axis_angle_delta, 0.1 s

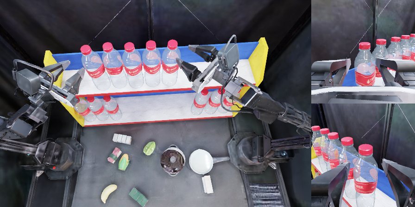R 204 -101 555, 69 72 0, 72 -69 1, 51. L 179 234 543, 86 -51 0, -51 -86 -2, 51. Camera -169 -8 1038, 41 0 -91, -3 -100 -1

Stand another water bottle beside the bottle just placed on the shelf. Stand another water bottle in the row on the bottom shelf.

right position: 0.0 0.0 0.3; rotation: 0.86 0.27 0.43 0.9; gripper: 5.2
left position: 0.4 -0.5 0.8; rotation: -0.32 0.43 -0.85 0.8; gripper: 5.2
